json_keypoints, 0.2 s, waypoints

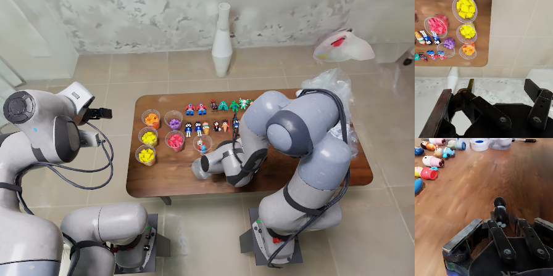R 300 -280 15, 23 -78 -58, -96 -29 1, 30. L 353 362 394, 50 -2 -87, 0 100 -2, 88. Camera -117 -1 1090, 46 -3 -89, -6 -100 0
{"right": {"points": [272.4, -186.5, 84.2, 323.8, -273.1, 14.3, 275.8, -287.5, 14.8]}, "left": {"points": [293.5, 364.5, 498.4, 353.1, 416.3, 393.1, 353.1, 308.3, 395.5]}}

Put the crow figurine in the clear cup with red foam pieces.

{"right": {"points": [270.2, -187.6, 87.7, 308.4, -278.7, 18.9, 289.3, -284.6, 19.0]}}
